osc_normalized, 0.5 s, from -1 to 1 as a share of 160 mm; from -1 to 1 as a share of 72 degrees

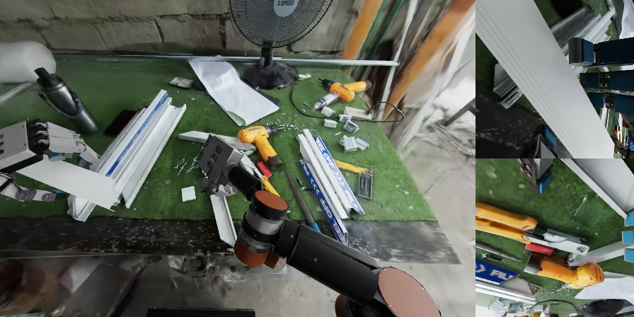R 608 -154 47, 17 -57 -80, -98 -22 -5, 138, tips -101 -36 149, -163 -199 128, -131 -213 128, -104 -235 125. L 523 259 169, 8 -7 -99, 92 -39 10, 37, tips -103 49 143, -110 133 142, -73 132 134, -27 109 93. Camera 290 -193 582, 59 3 -81, 2 -100 -2

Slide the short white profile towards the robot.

[-0.221, -0.287, 0.009, -0.036, 0.025, 0.028, -0.97, 0.000, 0.000, 0.000, -0.005, -0.007, -0.005, -0.004, -0.006, -0.004, 0.000, 0.000, 0.000, 0.000, 0.000, 0.000, 0.000, 0.000, 0.000, 0.58, 0.000, 0.000, 0.000, 0.000, 0.000, 0.000, 0.000, 0.000, 0.000, 0.000, 0.000, 0.000]
